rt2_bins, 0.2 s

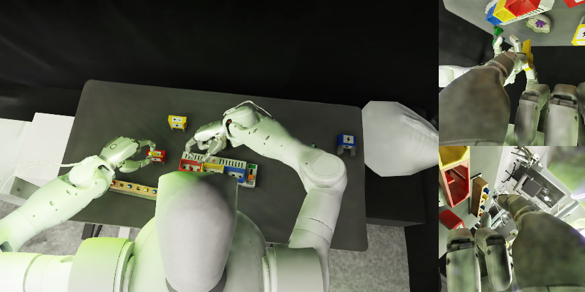R 379 35 146, -66 36 -66, -62 -75 21, 24, tips -50 -74 198, -47 -105 196, -29 -73 101, -9 -77 96, 10 -85 87. L 376 178 203, 17 -63 -76, 96 -7 27, 8, tips -39 88 190, -41 104 191, -23 80 98, -2 81 92, 15 86 84. Camera 33 -36 1199, 35 -1 -94, 1 -100 1

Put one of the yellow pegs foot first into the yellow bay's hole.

0 136 123 133 132 178 102 185 128 128 128 128 128 128 128 128 128 128 128 128 128 128 128 143 91 136 90 118 127 255 128 128 128 128 128 128 128 128 128 128 128 128 128 128 128
